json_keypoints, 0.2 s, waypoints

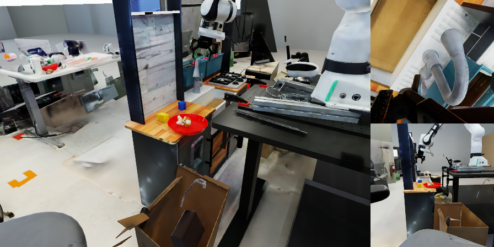R 662 -158 222, 24 2 -97, 75 63 19, 88. Camera -6 917 488, 52 -71 -47, -81 -58 0
{"arm": {"points": [634.0, -159.7, 338.8, 621.7, -191.9, 211.7, 703.2, -123.8, 232.6]}}

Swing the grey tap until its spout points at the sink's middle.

{"arm": {"points": [634.4, -160.0, 318.9, 622.1, -192.4, 191.9, 702.8, -123.3, 212.5]}}
